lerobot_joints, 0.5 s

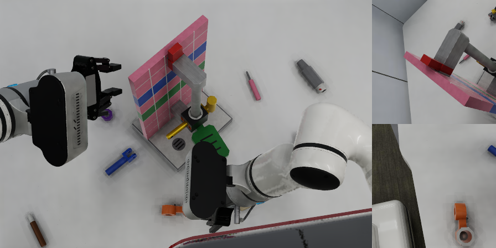R joints 30 115 -134 -89 37 72 -18, 237 -7 69, 6 31 -95, 98 -20 0, 39. L joints -39 -64 145 99 -72 -15 64, 410 118 236, 48 -57 -67, -75 14 -65, 30. Camera 100 55 831, 35 -6 -93, -16 -99 0
{"right_j1.pos": 30.5, "right_j2.pos": 114.7, "right_j3.pos": -133.7, "right_j4.pos": -88.8, "right_j5.pos": 36.9, "right_j6.pos": 71.6, "right_j7.pos": -18.4, "right_grip.pos": 63, "left_j1.pos": -38.7, "left_j2.pos": -63.6, "left_j3.pos": 145.1, "left_j4.pos": 99.2, "left_j5.pos": -72.3, "left_j6.pos": -14.9, "left_j7.pos": 63.6, "left_grip.pos": 49}

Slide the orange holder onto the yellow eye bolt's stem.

{"right_j1.pos": 34.3, "right_j2.pos": 117.0, "right_j3.pos": -136.6, "right_j4.pos": -80.5, "right_j5.pos": 38.0, "right_j6.pos": 65.4, "right_j7.pos": -17.4, "right_grip.pos": 62, "left_j1.pos": -38.7, "left_j2.pos": -63.6, "left_j3.pos": 145.1, "left_j4.pos": 99.2, "left_j5.pos": -72.3, "left_j6.pos": -14.9, "left_j7.pos": 63.6, "left_grip.pos": 50}
